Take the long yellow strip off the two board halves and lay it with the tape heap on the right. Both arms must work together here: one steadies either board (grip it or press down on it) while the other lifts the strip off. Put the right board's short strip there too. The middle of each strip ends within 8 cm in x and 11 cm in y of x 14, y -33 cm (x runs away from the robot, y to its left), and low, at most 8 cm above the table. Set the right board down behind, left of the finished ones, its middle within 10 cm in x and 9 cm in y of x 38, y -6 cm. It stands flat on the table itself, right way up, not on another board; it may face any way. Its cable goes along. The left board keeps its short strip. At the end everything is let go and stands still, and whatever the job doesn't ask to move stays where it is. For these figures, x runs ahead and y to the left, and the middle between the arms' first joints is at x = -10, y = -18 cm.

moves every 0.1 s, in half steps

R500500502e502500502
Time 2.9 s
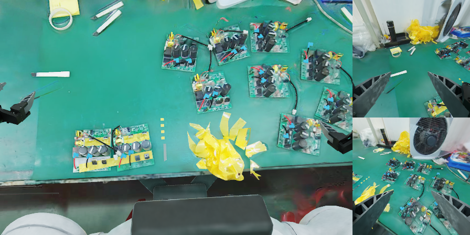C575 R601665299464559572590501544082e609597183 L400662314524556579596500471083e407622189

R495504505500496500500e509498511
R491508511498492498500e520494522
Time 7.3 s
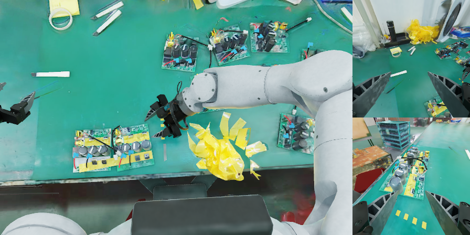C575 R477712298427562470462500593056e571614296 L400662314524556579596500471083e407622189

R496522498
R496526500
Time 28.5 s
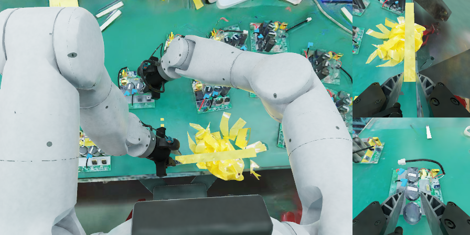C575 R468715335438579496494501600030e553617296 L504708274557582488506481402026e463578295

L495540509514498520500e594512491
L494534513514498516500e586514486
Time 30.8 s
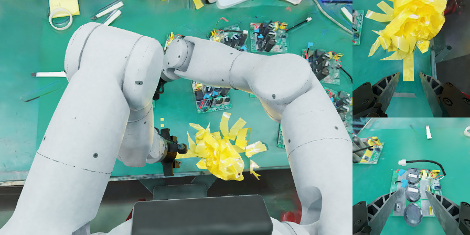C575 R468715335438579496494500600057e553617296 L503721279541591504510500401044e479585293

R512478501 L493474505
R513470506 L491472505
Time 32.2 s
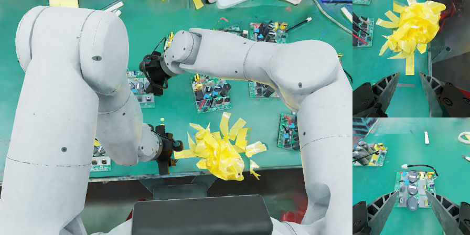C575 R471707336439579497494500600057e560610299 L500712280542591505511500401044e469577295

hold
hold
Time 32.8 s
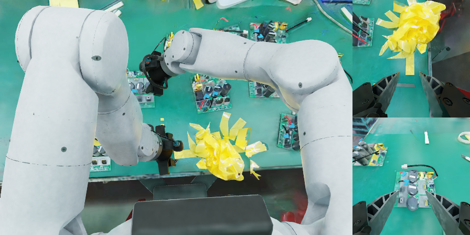C575 R471707336439579497494500600057e560610299 L500712280542591505511500401044e469577295

hold
hold
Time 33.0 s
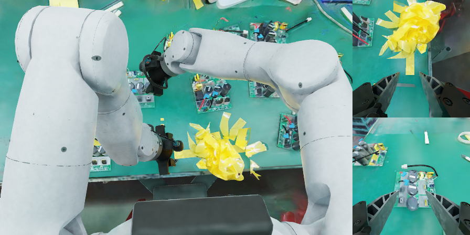C575 R471707336439579497494500600057e560610299 L500712280542591505511500401044e469577295

done
